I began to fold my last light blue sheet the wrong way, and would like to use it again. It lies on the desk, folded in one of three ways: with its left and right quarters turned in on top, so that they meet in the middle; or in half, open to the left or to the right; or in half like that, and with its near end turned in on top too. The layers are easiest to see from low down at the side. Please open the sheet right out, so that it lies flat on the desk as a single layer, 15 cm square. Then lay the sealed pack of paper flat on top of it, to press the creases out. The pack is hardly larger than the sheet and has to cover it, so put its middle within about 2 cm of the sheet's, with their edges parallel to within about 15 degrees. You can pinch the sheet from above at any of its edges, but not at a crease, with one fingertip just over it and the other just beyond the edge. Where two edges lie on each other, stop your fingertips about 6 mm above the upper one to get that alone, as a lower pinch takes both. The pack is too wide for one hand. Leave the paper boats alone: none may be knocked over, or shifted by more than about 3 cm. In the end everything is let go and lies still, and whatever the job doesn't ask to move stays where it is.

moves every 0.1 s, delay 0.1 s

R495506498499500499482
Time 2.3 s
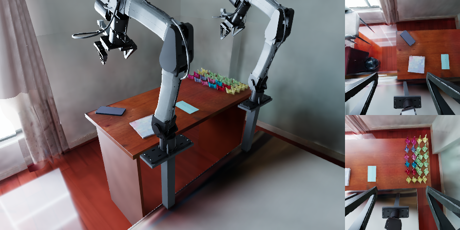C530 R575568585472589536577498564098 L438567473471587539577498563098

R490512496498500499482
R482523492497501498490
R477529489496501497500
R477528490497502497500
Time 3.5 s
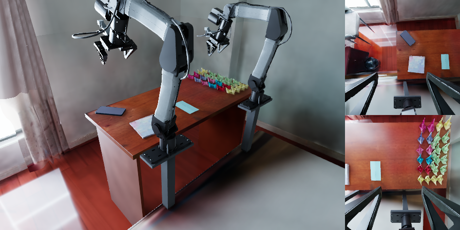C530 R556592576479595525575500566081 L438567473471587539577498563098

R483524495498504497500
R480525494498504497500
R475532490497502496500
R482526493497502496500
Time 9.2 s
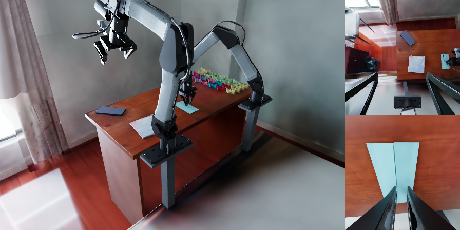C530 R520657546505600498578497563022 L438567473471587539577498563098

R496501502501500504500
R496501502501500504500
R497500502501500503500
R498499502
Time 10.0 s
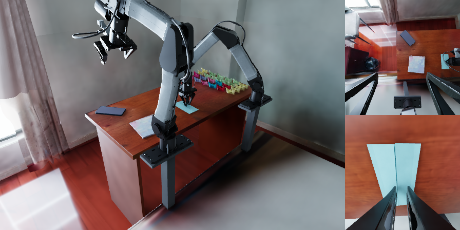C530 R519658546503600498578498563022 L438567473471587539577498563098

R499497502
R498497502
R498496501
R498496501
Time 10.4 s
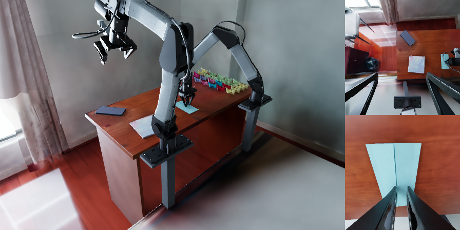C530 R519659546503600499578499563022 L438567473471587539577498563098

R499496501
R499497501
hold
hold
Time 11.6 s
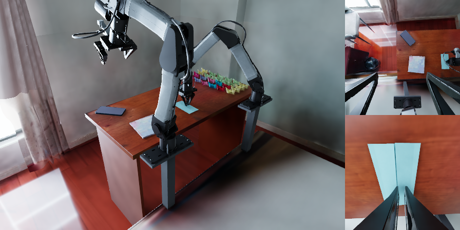C530 R519658547502600499578499563013 L438567473471587539577498563098

R499500500500500500495
R499500500500500500495
R500500500500500500495
hold
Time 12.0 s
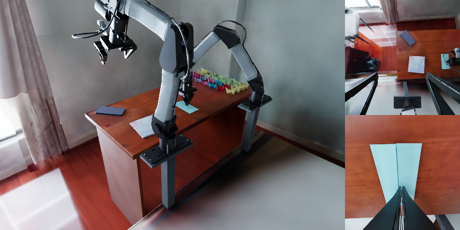C530 R519658547501600499578500563001 L438567473471587539577498563098

hold
hold
hold
hold
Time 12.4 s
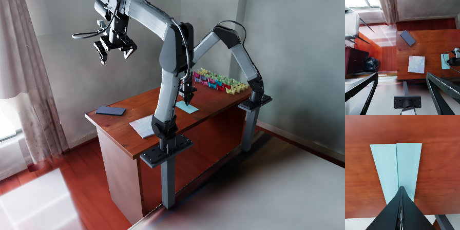C530 R519658547501600499578500563000 L438567473471587539577498563098

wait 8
R500500500500500500522
R500500500500500500522
R500500500500500500515
hold
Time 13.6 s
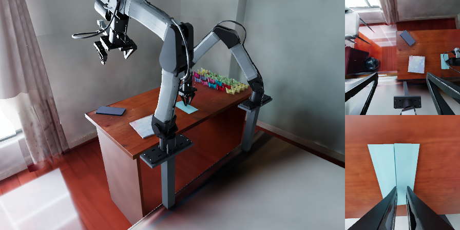C530 R519658547501600499578500563021 L438567473471587539577498563098

hold
hold
R499502500
R499503499
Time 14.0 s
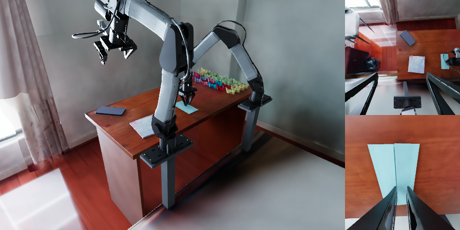C530 R519658547501600499578500563021 L438567473471587539577498563098

R499503499
R499503500
R500503500
R499503500
R500503500
R500503500
R500503500
R501503500
R501503500
R501503500
R501503500
R501503500
R501503500
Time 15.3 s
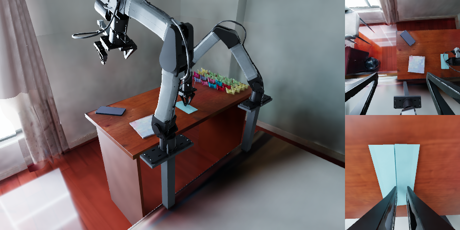C530 R518658547501600499578500563021 L438567473471587539577498563098

R501502500
hold
hold
R500500500500500500495
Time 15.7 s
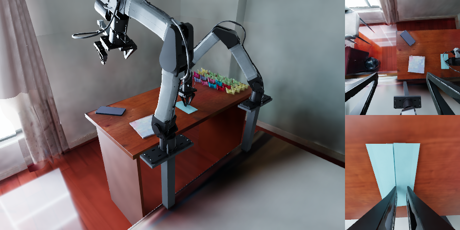C530 R518658547501600499578500563021 L438567473471587539577498563098

R499500500500500500495
R500500500500500500494
R500500500500500500494
R499499500500500500494
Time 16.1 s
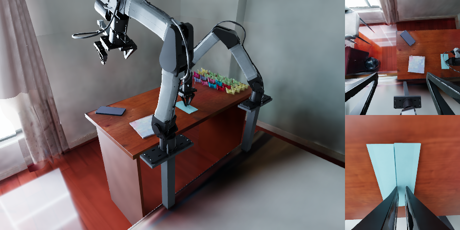C530 R519658547501600499578500563015 L438567473471587539577498563098

R499499500500500500495
R499499500500500500495
R500500500500500500495
R501500500500500500495
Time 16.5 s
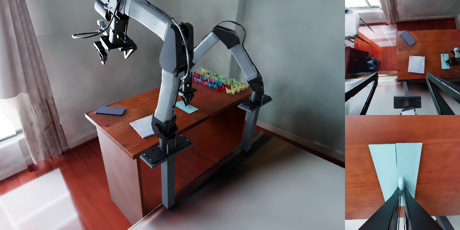C530 R518658547501600499578500563008 L438567473471587539577498563098

R501500500500500500495
R501500500500500500495
R501500499500500500507
hold
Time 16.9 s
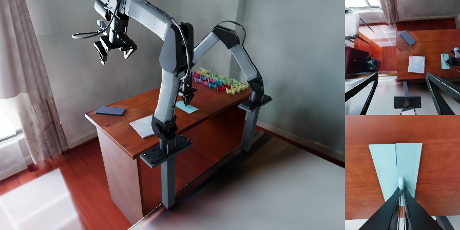C530 R518658547501600499578500563008 L438567473471587539577498563098

hold
hold
hold
hold
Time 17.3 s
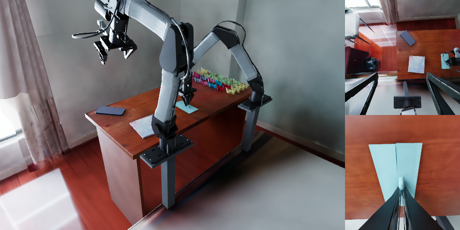C530 R518658547501600499578500563008 L438567473471587539577498563098

hold
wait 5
R500487501
R501474502
R506463506
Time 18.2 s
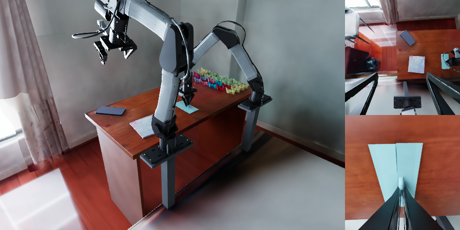C530 R519658546502600499578499563008 L438567473471587539577498563098

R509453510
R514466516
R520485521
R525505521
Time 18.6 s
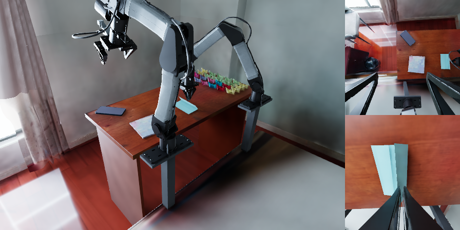C530 R522649549500600499579500561006 L438567473471587539577498563098

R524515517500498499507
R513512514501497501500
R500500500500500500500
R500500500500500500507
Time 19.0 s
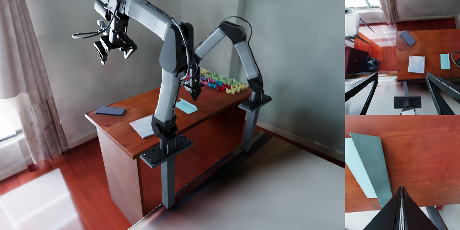C530 R531654553505600498580498560003 L438567473471587539577498563098

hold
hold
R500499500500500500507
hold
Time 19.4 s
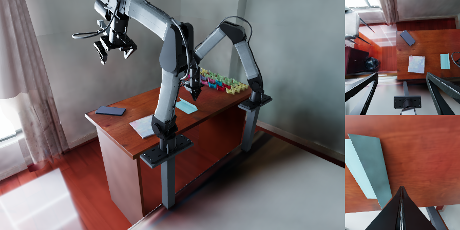C530 R531654553504600498580498560000 L438567473471587539577498563098

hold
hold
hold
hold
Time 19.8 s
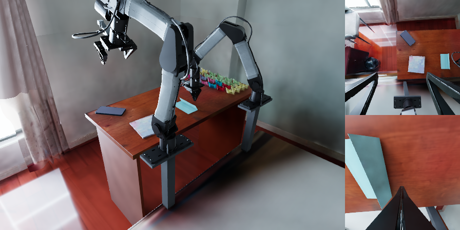C530 R531654553504600498580498560000 L438567473471587539577498563098

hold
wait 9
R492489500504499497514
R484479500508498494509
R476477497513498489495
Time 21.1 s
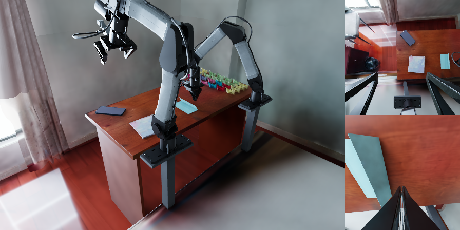C530 R530652554505600499580496560008 L438567473471587539577498563098

R477483492515498484495
R488498486516500477500
R497506485516502473500
R501510488517503473496
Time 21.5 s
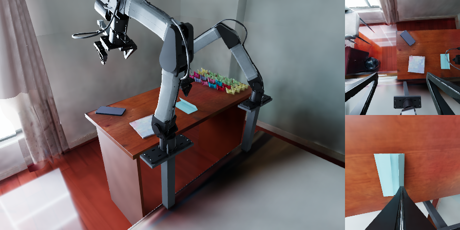C530 R516645550513598513576481562001 L438567473471587539577498563098

R503511491518503474500
R510518497514503480500
R515522501509502485500
R517523504506502489500
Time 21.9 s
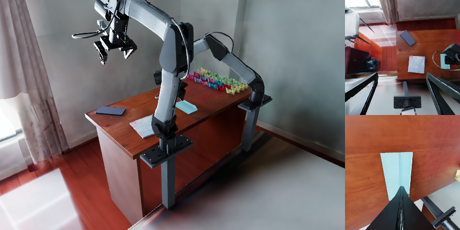C530 R512650545531592525571460558000 L438567473471587539577498563098

R512518505504501493507
R510519504503501494500
R508520504503500495500
R508522504502500496500
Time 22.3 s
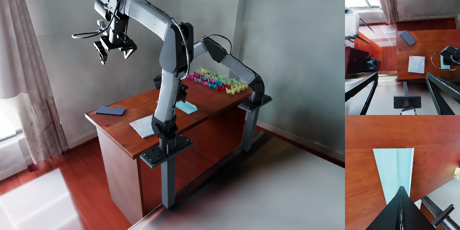C530 R514652545535590527570456556000 L438567473471587539577498563098

R508522504502500496500
R507521504502500496500
R505521504502500497500
R505522504502500497500
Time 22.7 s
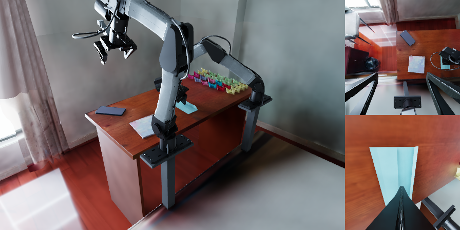C530 R515656545536589527570455556000 L438567473471587539577498563098

R506519504502500497500
R506516504502500497500
R506514504502500497500
R506513504502500497500
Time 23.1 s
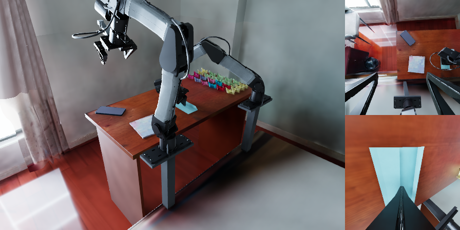C530 R515658545536590527570456556000 L438567473471587539577498563098

R507512504502500496500
R507512504502500496500
R506511504502500497500
R504506503
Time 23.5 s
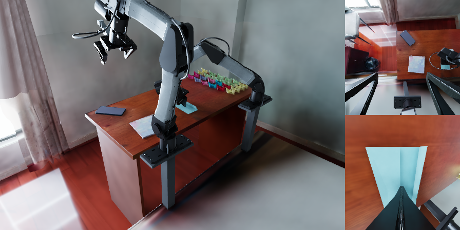C530 R515660545537589528569454556000 L438567473471587539577498563098

R503503502
R502503501
R502502501
R501502501
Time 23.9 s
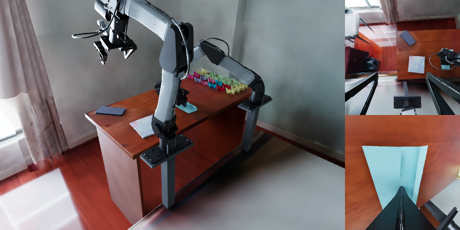C530 R516660546537588528569453555000 L438567473471587539577498563098

R501502501
R501502501
R501502501
R501502501
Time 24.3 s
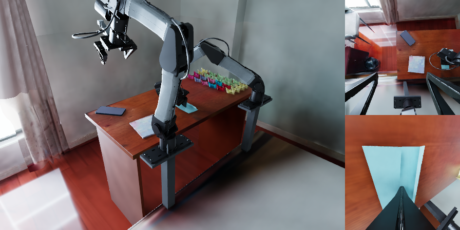C530 R516660546537588528569453555000 L438567473471587539577498563098

R501502501
R501502501
R501502501
R501502501
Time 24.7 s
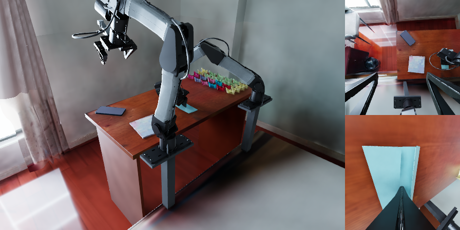C530 R516660546537588529569453555000 L438567473471587539577498563098

R501502501
R501502501
R501502501
R501501501503500495514
R502500501506500491507
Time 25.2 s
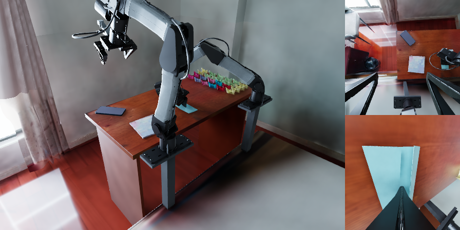C530 R516660546538588529569452555002 L438567473471587539577498563098

R501500501509500488500
R500500500510500488500
R503498502508500492510
R504497502505500496510
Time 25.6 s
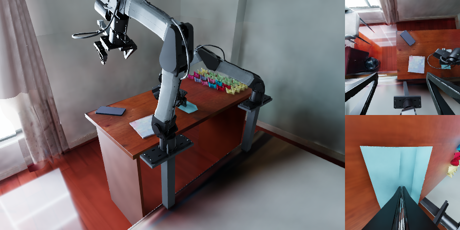C530 R516660546548581535562441551006 L438567473471587539577498563098

R504498502502500500512
R503499502499500501507
R502500501
hold
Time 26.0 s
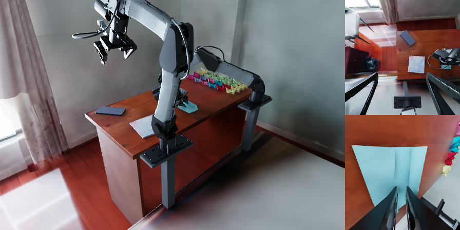C530 R518659547549578539561438549019 L438567473471587539577498563098

hold
hold
hold
hold
